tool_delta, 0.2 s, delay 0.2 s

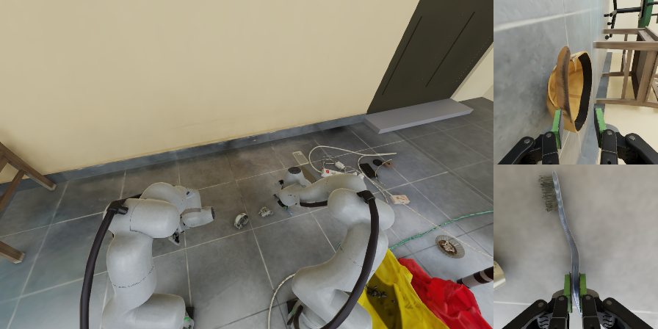R 242 1125 705, -1 100 -3, 92 2 38, 11. L -514 1041 512, -95 29 -12, -29 -96 -4, 42. Camera 1154, -1 72 70, 100 1 0

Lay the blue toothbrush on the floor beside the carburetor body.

R507502512497502501529 L500500500500500500500
